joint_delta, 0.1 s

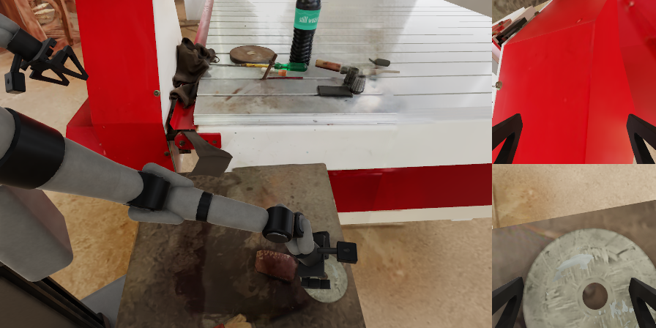R joints -26 -20 61 -73 -23 44 1, 547 -415 -58, 49 -37 -79, -72 -68 -13, 90. L joints -148 134 -116 -141 -18 -42 -78, 193 242 298, 56 -2 -83, -50 79 -36, 89. Camera 194 -525 599, 43 58 -69, 82 -57 2

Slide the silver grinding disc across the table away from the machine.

R498496516495476503482499
